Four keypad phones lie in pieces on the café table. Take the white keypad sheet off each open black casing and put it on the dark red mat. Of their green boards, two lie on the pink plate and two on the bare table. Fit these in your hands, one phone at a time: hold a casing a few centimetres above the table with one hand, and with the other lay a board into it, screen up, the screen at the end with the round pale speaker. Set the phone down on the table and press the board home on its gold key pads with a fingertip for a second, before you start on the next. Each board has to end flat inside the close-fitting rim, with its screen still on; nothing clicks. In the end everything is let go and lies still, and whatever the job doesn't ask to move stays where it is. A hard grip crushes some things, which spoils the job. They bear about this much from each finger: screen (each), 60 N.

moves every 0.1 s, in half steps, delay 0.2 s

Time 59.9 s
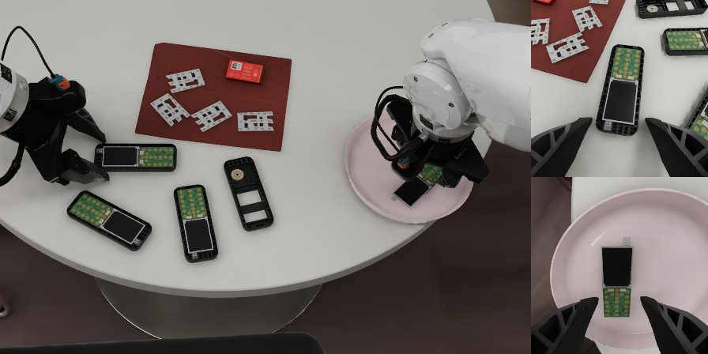C557 R573711386515598515430500571040e584599316 L463718388557582512520500402053e421626311

L526480506
L556490504502502498460
L580494506502502498460
L580498502500502498462
L564502500500502498481
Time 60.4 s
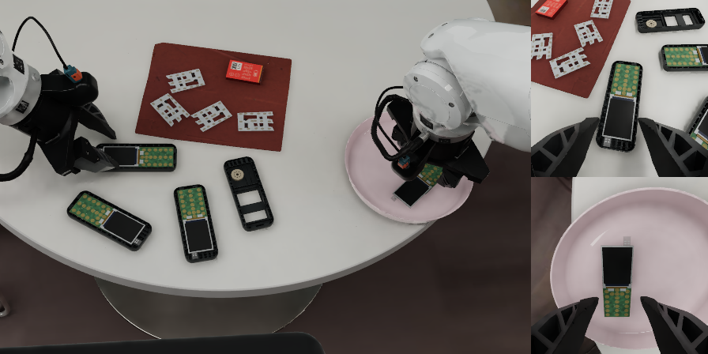C557 R573711386515598515430500571040e584599316 L469714389556582512521500402029e419623311

L534508500
L518510501
L506512500
L506512496
L506510496
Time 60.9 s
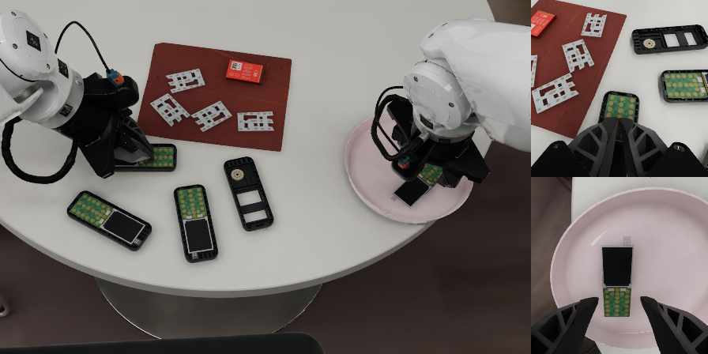C557 R573711386515598515430500571040e584599316 L479716389557582512520500402000e424625313

L504510496
L502510494
L502510494
L502508494
L502508494
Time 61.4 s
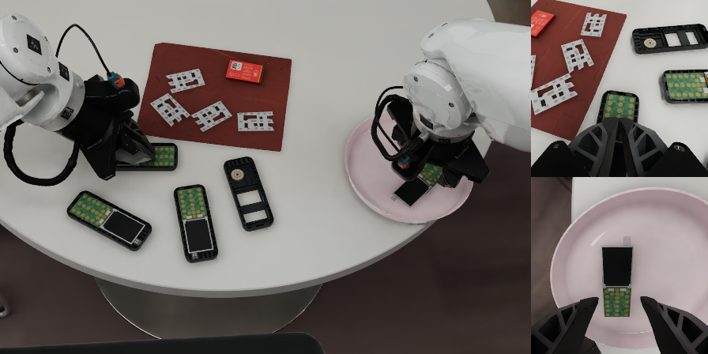C557 R573711386515598515430500571040e584599316 L480716389557581512520501402000e425626313

L502508494
L502508494
L502508494
L502508494
L502508494
L502508494
L502508494
L502508494
L502508494
L502496494
L502482494
L509478491500494500500
L515478493502486500500
L534482478504466496540
L546484473506448494540
L551492457505442492540
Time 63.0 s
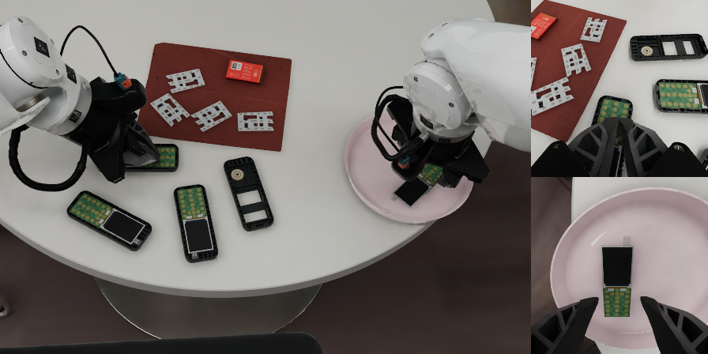C557 R573711386515598515430500571040e584599316 L482713388555582519530502405005e418624310

L553496458505438492523
L555498456505438492510e502592446
L557500456505438492500e530604448
L565502452503436490500
L571502453503438490500
